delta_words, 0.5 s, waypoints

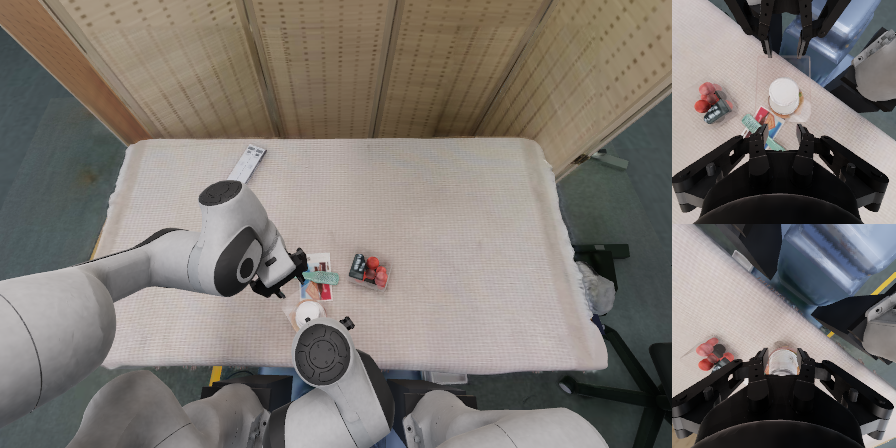R -41 737 42, -5 99 11, -81 3 -58, 45. L -124 727 160, 20 95 -24, -80 2 -59, 45. Camera 878, -2 92 40, 100 2 0

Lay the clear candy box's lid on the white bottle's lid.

R left 24 up 1 away 11 tipaway 1 ccw 1 tipleft 3 L left 3 down 23 near 4 tipnear 1
